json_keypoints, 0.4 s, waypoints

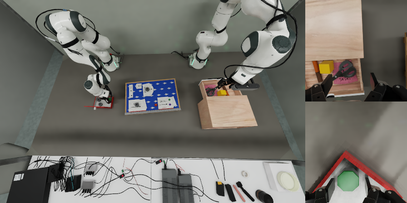R 450 -489 23, 0 0 -100, 80 59 1, 59. L 502 505 396, 0 0 -100, 0 -100 0, 72. Camera 833 38 1054, -33 -4 -94, 0 100 -4
{"right": {"points": [449.7, -489.1, 143.1, 418.5, -511.9, 22.8, 481.7, -465.2, 23.3]}, "left": {"points": [501.1, 505.7, 515.7, 501.6, 459.2, 395.8, 501.8, 551.6, 395.6]}}

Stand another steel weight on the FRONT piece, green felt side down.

{"right": {"points": [449.9, -489.4, 143.6, 434.6, -500.4, 23.5, 465.8, -477.2, 23.7]}, "left": {"points": [500.8, 499.8, 514.6, 501.2, 450.4, 396.0, 499.9, 541.9, 393.2]}}
